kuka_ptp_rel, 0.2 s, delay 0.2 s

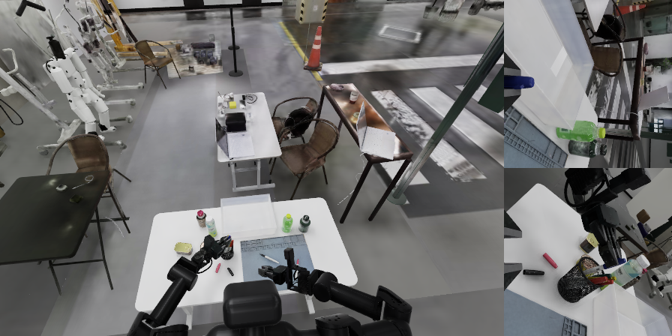R joints -28 -68 65 -125 -88 10 -1, 357 -57 195, 40 82 -40, 58 -57 -58, 25. L joints -14 37 -30 -96 31 14 -18, 538 119 170, 68 -67 -30, -71 -71 -2, 12. Camera -85 -9 1349, 70 -2 -71, -4 -100 -2

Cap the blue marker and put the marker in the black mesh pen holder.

R: GRIP(25.8)
L: PTP_REL {A1 0.03, A2 -0.24, A3 -0.14, A4 0.80, A5 -0.22, A6 -0.61, A7 -0.18}
L: GRIP(0.0)
